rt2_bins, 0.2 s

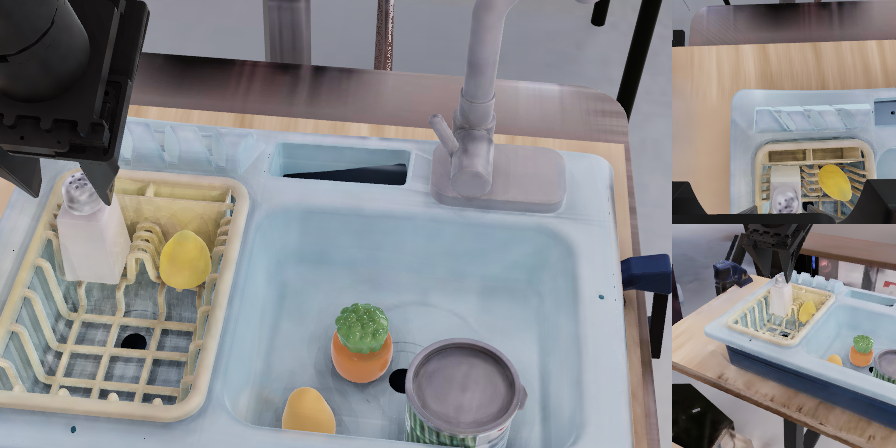R 418 57 133, 42 0 -91, -2 -100 -1, 43. Camera -9 -156 603, 66 8 -75, 12 -99 0

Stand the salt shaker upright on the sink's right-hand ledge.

0 127 128 121 126 132 128 109
